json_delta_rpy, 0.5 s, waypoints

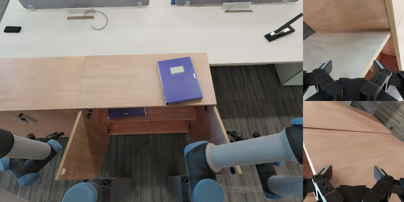R 290 -531 335, 54 49 -68, -51 -45 -73, 85. L 299 512 392, 51 -49 -71, 51 -50 70, 85. Camera 76 -34 1442, 40 -1 -92, -3 -100 -1

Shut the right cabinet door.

{"right": {"position": {"x": -5.3, "y": 27.7, "z": -7.5}, "rotation": {"roll": 0.1, "pitch": 0.1, "yaw": 0.0}}, "left": {"position": {"x": -0.8, "y": -1.3, "z": -35.2}, "rotation": {"roll": -0.5, "pitch": -0.1, "yaw": -0.6}}}
